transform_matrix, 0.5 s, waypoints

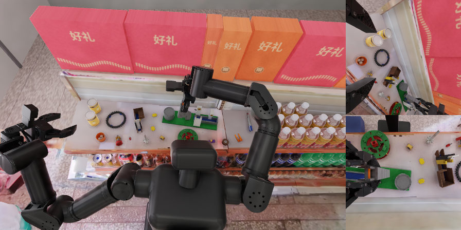R 455 26 159, 3 16 -99, 100 4 4, 28. L 266 550 276, 71 -39 -58, -49 -87 -1, 103. Camera -167 46 1088, 53 3 -85, 8 -100 1
right matrix: -0.042 0.999 0.030 0.455 0.986 0.036 0.161 0.026 0.160 0.036 -0.986 0.159; gripper: 0.028
left matrix: 0.504 -0.488 0.713 0.266 -0.290 -0.873 -0.392 0.550 0.814 -0.009 -0.581 0.276; gripper: 0.103

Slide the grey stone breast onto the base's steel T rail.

right matrix: 0.082 0.997 0.003 0.442 0.995 -0.082 0.049 0.026 0.049 -0.001 -0.999 0.111; gripper: 0.017
